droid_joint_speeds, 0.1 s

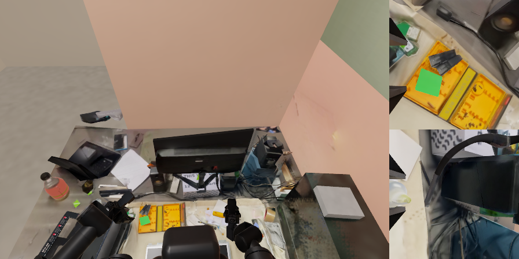R joints 16 -32 16 -121 -44 35 -47, 394 -263 61, 75 -21 -63, -15 -98 15, 36. L joints 13 66 2 -131 22 65 -42, 344 322 137, 23 -30 -92, -79 -61 0, 54. Camera -58 -2 1253, 68 -4 -73, -4 -100 2

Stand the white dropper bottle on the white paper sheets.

[0.02, 0.08, -0.04, 0.00, 0.06, 0.04, 0.05, 1.00, 0.00, 0.00, 0.00, 0.00, 0.00, 0.00, 0.00, 0.49]
